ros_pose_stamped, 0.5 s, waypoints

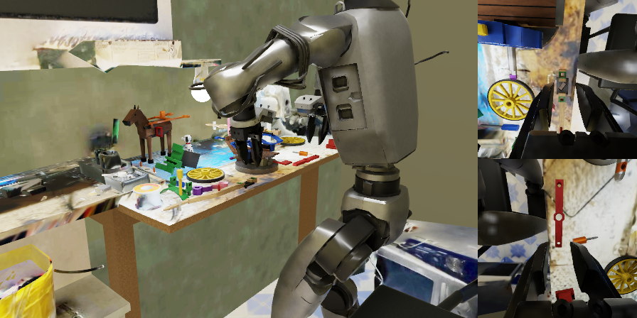R 157 -131 53, 0 26 -97, 100 -3 -1, 27. L 159 130 53, 0 -23 -97, -100 -5 1, 28. Camera -363 749 302, 64 -71 -29, -74 -67 0
right_pose: {position: {x: 0.1573, y: -0.1307, z: 0.0531}, orientation: {x: -0.711, y: -0.691, z: -0.092, w: 0.093}}
right_gripper: {position: 0.0265}
left_pose: {position: {x: 0.1588, y: 0.1299, z: 0.0532}, orientation: {x: 0.721, y: -0.683, z: 0.080, w: 0.083}}
left_gripper: {position: 0.0284}

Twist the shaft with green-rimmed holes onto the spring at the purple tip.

right_pose: {position: {x: 0.1574, y: -0.1306, z: 0.0530}, orientation: {x: -0.711, y: -0.691, z: -0.092, w: 0.093}}
right_gripper: {position: 0.0277}
left_pose: {position: {x: 0.1605, y: 0.1225, z: 0.0144}, orientation: {x: 0.720, y: -0.684, z: 0.082, w: 0.080}}
left_gripper: {position: 0.0293}
